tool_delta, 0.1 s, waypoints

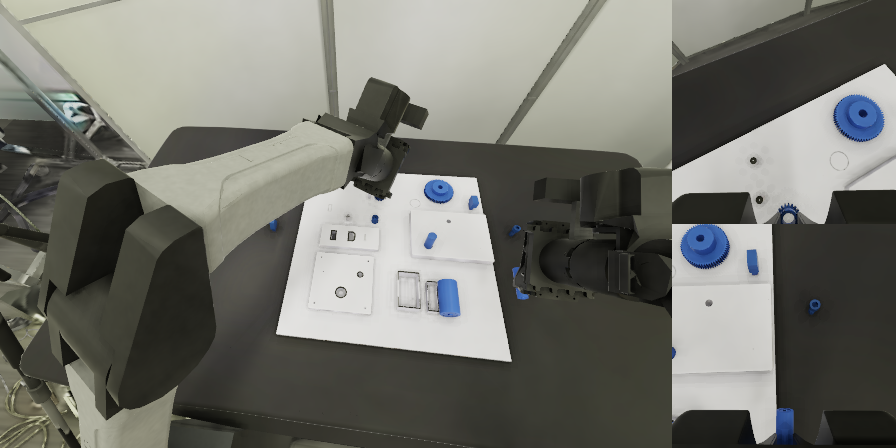R 276 441 158, 8 87 49, 99 -1 -15, 11. L 67 444 356, 37 76 54, 83 0 -56, 12. Camera 512, -4 84 53, 100 4 0

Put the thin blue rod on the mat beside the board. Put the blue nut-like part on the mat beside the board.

R500525510502500496489 L479441464510502489488
